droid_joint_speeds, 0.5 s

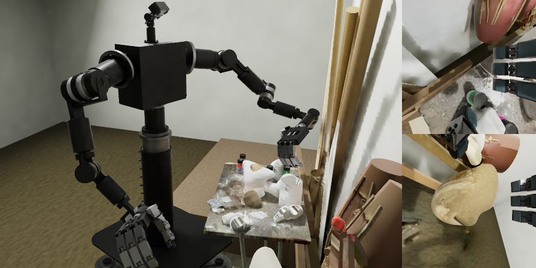R joints 105 -70 -124 -34 96 -93 -15, 524 -481 95, 62 16 -77, -17 98 7, 114, tips -112 -40 144, -161 -173 131, -137 -196 130, -110 -215 123. L joints -104 -37 -104 39 -102 -108 -49, 507 444 117, 21 27 -94, 61 -78 -9, 61, tips -112 59 136, -121 129 137, -96 147 135, -72 166 128. Torso joints 55. Base. Head 28 52. Camera 1299 -1174 895, -61 71 -34, 76 65 0

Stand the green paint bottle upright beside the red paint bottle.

[0.00, 0.00, 0.00, 0.00, 0.00, 0.00, 0.00, 0.00, 0.000, 0.000, 0.000, 0.000, 0.000, 0.000, 0.000, 0.000, 0.000, 0.000, 0.000, 0.000, -0.04, -0.03, 0.05, -0.15, 0.05, 0.01, 0.14, 0.47, 0.000, 0.000, 0.000, 0.000, 0.000, 0.000, 0.000, 0.000, 0.000, 0.000, 0.000, 0.000, 0.000, 0.000, 0.000, 0.000, 0.00, 0.00]
